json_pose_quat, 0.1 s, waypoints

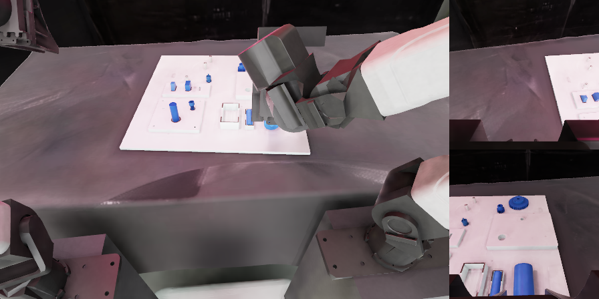R 262 -132 64, 89 -14 -43, -15 -99 0, 47. L 356 283 175, 78 -21 -59, -25 -97 1, 26. Camera -137 -2 393, 68 -5 -73, -10 -99 -3
{"right": {"position": [0.262, -0.132, 0.064], "rotation": [0.042, 0.842, -0.063, 0.534], "gripper": 0.047}, "left": {"position": [0.356, 0.283, 0.175], "rotation": [0.062, 0.885, -0.111, 0.449], "gripper": 0.026}}

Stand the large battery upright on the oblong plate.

{"right": {"position": [0.265, -0.131, 0.060], "rotation": [0.039, 0.841, -0.065, 0.536]}, "left": {"position": [0.356, 0.282, 0.175], "rotation": [0.060, 0.886, -0.111, 0.446]}}
